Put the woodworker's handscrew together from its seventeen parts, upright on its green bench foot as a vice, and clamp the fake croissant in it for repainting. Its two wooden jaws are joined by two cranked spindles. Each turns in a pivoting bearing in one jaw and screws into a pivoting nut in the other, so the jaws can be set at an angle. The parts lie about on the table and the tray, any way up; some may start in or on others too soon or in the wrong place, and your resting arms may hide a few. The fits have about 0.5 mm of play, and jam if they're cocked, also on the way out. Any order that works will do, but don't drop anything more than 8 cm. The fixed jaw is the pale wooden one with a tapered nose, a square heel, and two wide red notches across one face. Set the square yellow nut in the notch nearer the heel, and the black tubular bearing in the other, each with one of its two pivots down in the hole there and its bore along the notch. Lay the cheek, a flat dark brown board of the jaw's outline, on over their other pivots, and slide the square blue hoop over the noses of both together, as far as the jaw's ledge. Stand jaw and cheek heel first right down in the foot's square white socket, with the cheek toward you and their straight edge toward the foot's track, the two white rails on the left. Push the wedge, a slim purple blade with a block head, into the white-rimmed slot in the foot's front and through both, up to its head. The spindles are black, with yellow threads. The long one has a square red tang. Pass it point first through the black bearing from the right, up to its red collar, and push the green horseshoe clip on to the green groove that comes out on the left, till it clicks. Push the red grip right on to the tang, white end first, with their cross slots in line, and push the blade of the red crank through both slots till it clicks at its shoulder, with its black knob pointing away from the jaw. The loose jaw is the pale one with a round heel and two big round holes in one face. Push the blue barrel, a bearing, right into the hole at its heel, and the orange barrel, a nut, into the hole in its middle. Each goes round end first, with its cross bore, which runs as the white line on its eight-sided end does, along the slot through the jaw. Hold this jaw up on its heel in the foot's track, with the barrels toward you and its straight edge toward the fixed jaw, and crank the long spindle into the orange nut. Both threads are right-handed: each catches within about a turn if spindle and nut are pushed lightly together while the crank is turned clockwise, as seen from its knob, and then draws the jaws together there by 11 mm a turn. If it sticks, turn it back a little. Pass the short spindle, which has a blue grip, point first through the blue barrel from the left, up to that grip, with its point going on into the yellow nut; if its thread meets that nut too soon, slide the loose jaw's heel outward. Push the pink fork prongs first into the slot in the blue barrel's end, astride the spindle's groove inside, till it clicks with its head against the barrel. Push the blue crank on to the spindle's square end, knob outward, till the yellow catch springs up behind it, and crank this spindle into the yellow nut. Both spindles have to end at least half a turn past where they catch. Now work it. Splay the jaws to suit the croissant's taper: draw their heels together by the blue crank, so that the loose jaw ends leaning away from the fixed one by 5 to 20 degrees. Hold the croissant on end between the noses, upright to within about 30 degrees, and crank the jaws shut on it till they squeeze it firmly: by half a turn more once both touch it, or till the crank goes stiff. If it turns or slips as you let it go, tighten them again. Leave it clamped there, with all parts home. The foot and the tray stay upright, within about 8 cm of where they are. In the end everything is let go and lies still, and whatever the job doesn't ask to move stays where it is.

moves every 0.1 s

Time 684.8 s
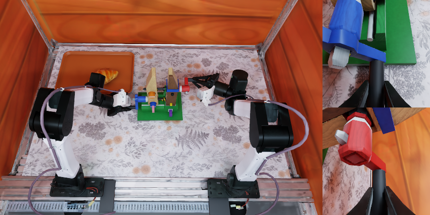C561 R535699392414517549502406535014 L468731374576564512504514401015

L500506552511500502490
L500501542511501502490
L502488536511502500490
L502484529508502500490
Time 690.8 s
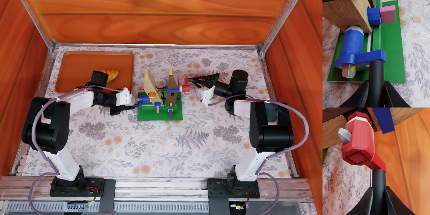C561 R536699392414517549502406535014 L473720370577562515504518402015

hold
hold
hold
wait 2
L500501500501501500522
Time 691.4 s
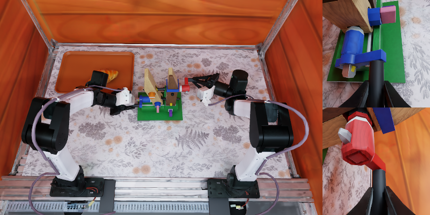C561 R536699392414517549502406535014 L473720370577562515505518402016

L500501500501501500522
L499502500501500501519
L492509502501498505500
L490513502500497506500
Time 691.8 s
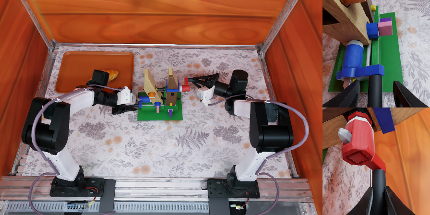C561 R535699392414517549502406535014 L476717369581558513502519402036

L490513502500497506500
L491513502499497506500
L492511501499497505500
L495510499499498504500
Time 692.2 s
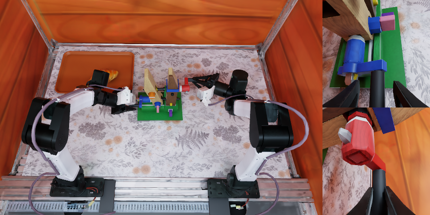C561 R535699392414517549502406535014 L475718370578561515503520402036

L496508498
L498506497
L499504498
L500502498
